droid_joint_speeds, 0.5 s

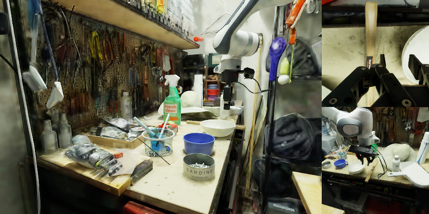R joints -31 11 -15 -119 13 123 -55, 400 -375 105, 3 18 -98, 1 98 18, 41. Camera 316 479 253, 44 -88 -17, -90 -44 -2

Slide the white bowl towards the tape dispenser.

[-0.02, 0.10, 0.02, 0.13, 0.10, -0.14, -0.04, 0.55]
